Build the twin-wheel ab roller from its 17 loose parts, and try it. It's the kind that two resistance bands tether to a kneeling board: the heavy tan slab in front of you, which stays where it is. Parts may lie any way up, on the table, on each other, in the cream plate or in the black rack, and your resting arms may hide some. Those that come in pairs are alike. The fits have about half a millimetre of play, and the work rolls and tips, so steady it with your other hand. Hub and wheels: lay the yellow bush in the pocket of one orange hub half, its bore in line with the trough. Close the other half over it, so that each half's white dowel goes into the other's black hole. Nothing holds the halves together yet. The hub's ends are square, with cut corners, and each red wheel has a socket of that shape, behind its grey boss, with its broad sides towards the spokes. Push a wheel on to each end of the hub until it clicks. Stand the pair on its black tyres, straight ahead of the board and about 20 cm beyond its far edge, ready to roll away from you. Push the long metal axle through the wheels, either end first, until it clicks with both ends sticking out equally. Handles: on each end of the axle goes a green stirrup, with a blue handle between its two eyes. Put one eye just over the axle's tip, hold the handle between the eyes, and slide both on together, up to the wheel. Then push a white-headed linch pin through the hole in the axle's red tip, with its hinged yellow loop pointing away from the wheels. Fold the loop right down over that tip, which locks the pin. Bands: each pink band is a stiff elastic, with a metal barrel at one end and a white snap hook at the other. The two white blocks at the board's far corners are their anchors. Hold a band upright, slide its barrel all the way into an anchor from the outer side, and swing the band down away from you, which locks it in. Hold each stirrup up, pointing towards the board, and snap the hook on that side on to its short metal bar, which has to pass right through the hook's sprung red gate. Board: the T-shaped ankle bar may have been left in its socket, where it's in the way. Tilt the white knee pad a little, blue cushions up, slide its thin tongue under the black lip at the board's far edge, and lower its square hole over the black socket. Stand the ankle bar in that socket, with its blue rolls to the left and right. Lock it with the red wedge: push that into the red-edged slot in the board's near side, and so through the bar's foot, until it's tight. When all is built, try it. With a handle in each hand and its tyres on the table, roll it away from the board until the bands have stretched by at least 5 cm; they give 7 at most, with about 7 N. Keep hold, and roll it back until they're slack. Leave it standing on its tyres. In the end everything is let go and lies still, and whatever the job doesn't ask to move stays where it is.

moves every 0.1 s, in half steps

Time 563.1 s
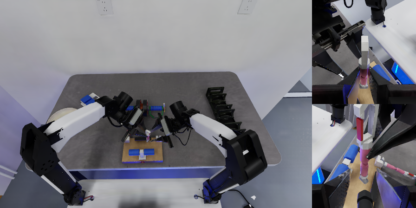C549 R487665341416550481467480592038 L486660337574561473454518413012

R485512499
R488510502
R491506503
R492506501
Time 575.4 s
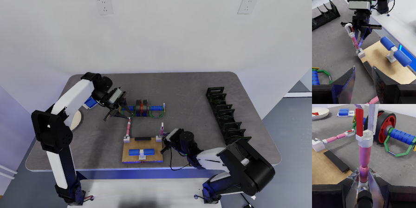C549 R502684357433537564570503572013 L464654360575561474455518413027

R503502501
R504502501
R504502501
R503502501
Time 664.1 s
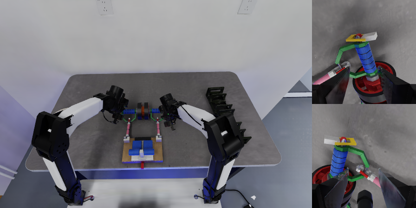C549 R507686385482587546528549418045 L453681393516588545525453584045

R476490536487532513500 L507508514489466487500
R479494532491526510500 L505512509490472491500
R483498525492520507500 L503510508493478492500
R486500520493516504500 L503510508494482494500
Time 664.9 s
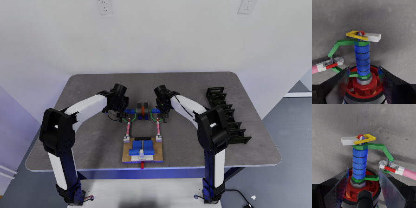C549 R502684394484588544506545411045 L454683397514589543503457590045

R493504511496506499500 L501508504497494499500
R492504509496506501500 L501508504497494499500
R492504509496506501500 L501510502496494499500
R494504506 L498508501497494499500
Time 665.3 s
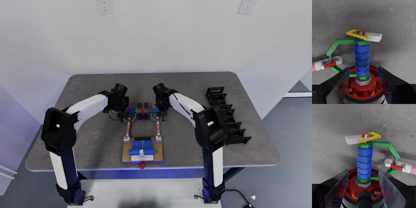C549 R500683396485589544502545411045 L455683397514590542499458591045

R498504501 L498506501
R499506496 L498506501
R499504496 L497506499
R499504496 L498506501
R499504498 L498506501
R499504498 L497506499
R499504498 L497506499
R499504498 L498506501
R499504498 L497506499
R499506498 L497506499
R499504498 L497506499
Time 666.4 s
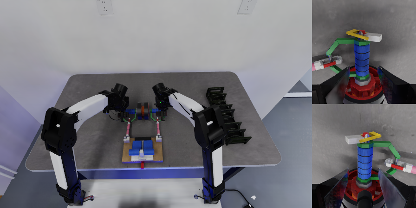C549 R500684396485589543502544410045 L455683397514590542498458591045

L497506499
L497506499
L498504501
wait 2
R497512503 L500512506
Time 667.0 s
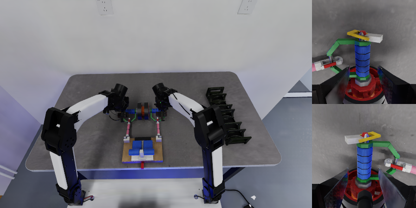C549 R500684396485589543502544410045 L455684397514590542498458591045

R496520508 L501522510
R494526513 L502526512
R494524515 L502524512
R496520514 L499522511
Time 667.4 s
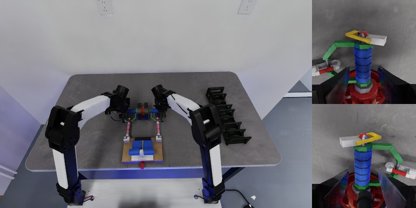C549 R499689398486590542503543410045 L456689399514590542498458591045

R498510511 L499516509
R497508510 L498512507
R497510510 L500514506
R498512511 L501514508
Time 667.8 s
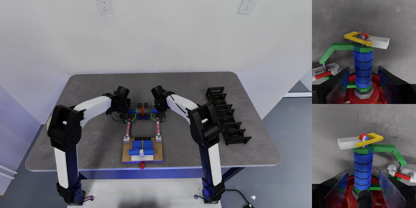C549 R499691399486590542502543410045 L456691400514590542498458591045

R499510509 L500512506
R499508509 L500510506
R498506507 L500508506
R500504506 L498506505
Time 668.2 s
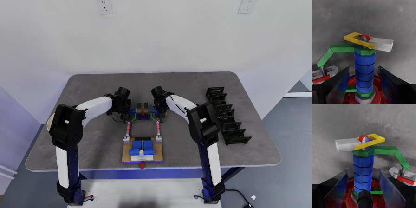C549 R498693400486589542502543410045 L456693401514590542498458591045

R499500504 L498500505
R499500504501502502460 L499500503500500500460
R499500504501500502460 L499500503498502501460
R499500503500500500469 L499500503498502501469
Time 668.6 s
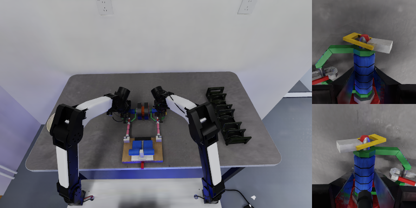C549 R498693400486589543502543410028 L456693401513590542498458591028

R499500503500500500472 L500500500500502500473
R501500502500500500472 L500500500500502500473
R500500500501500502472 L500500500500502500473
hold
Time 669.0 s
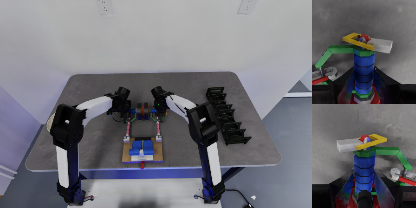C549 R498693400486589543502543410028 L456693402513590542498458591028

hold
hold
hold
R499500509 L498500507
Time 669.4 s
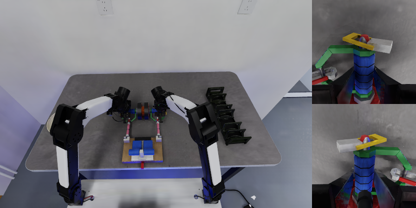C549 R498693400486589543502543410028 L456693402513590542498458591028

R500498517 L499500515
R499498528499500498490 L498500526
R498498532 L498500530
R499500534 L498500532
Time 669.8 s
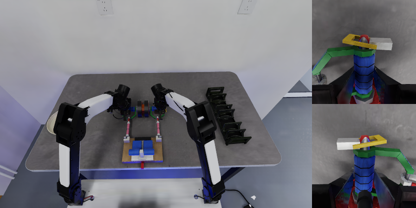C549 R498693404486590542501542409028 L456693406514590542498458591028

R500498536 L499500534
R498498539504500499490 L499498534
R498498539 L500498536
R499498540 L500498536
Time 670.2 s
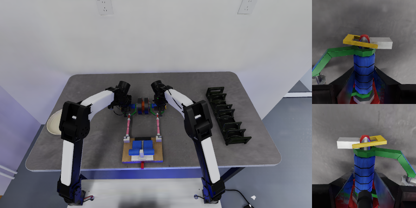C549 R498693410487590541501542409028 L456693412513590541498459591028

R499498540 L500498536503498501490
R498498530 L500498525
R498498526 L499498522
R498498526506500498490 L500498523
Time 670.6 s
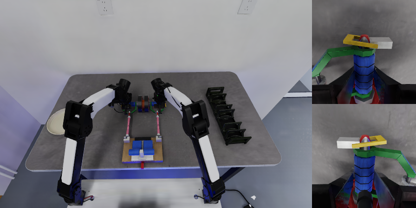C549 R498693415487590541501541409028 L455693416513591540498460592028

R497498528 L500498525
R499498528 L500498523
R499498528 L500498523
R499498528 L500498523
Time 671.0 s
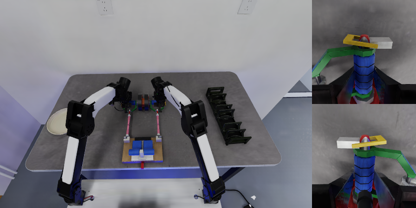C549 R498693418487590541502541409028 L455693419513591540498460592028

R498498526 L500498523
R498498520 L500498517
R499498515 L500498513
R499498515 L499498511
